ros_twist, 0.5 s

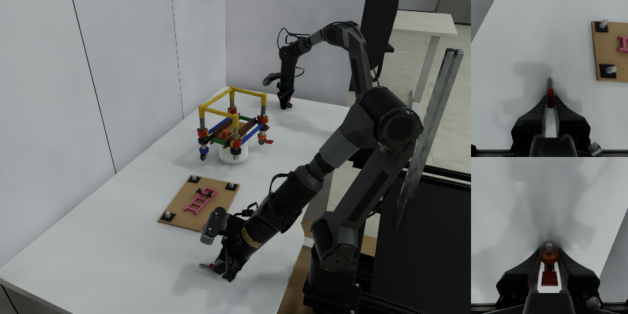R 336 -488 15, 1 -1 -100, 1 -100 1, 27. L 214 374 16, 53 9 -85, 18 -98 1, 11. Camera -31 842 643, 34 -77 -55, -91 -41 0

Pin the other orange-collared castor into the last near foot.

right_twist: {linear: {x: -0.004, y: 0.003, z: 0.079}, angular: {x: -0.13, y: -0.24, z: -0.01}}
right_gripper: {position: 0.016}
left_twist: {linear: {x: -0.012, y: 0.001, z: 0.079}, angular: {x: -0.01, y: -0.02, z: 0.01}}
left_gripper: {position: 0.001}
